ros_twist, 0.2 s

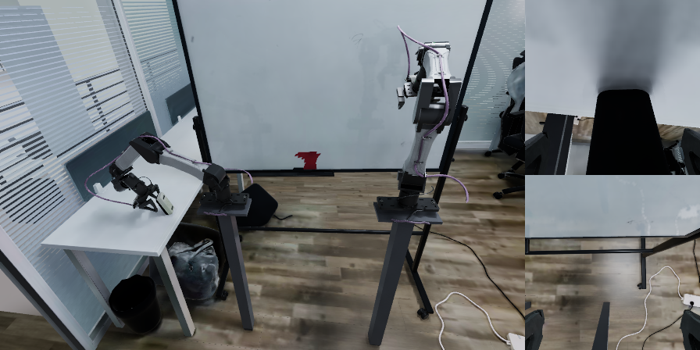R 275 -396 451, 48 0 -88, 0 -100 1, 90. L 84 733 64, 10 -47 -88, 97 25 -2, 88. Camera -855 -7 833, 83 18 -53, 16 -98 -9

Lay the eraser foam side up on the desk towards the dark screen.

right_twist: {linear: {x: 0.000, y: 0.000, z: 0.000}, angular: {x: 0.00, y: 0.00, z: 0.00}}
right_gripper: {position: 0.090}
left_twist: {linear: {x: 0.003, y: -0.026, z: -0.010}, angular: {x: -0.11, y: 0.00, z: -0.01}}
left_gripper: {position: 0.090}
